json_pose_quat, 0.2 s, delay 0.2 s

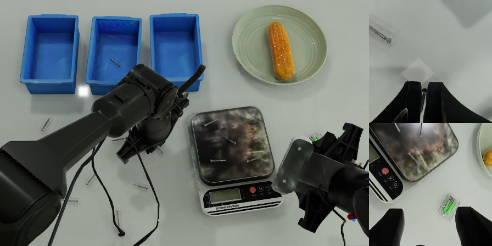R 244 -230 149, 50 13 -86, 81 -43 41, 45. L 346 9 13, 2 -2 -100, 70 -71 3, 3. Camera -1 -2 856, 42 -5 -91, -3 -100 4
{"right": {"position": [0.244, -0.230, 0.149], "rotation": [0.086, 0.806, 0.528, 0.254], "gripper": 0.045}, "left": {"position": [0.346, 0.009, 0.013], "rotation": [0.016, 0.926, 0.378, 0.006], "gripper": 0.003}}

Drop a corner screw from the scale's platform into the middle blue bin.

{"right": {"position": [0.275, -0.191, 0.112], "rotation": [0.041, 0.686, 0.723, 0.075]}, "left": {"position": [0.335, 0.016, 0.031], "rotation": [-0.013, 0.929, 0.369, -0.007], "gripper": 0.000}}
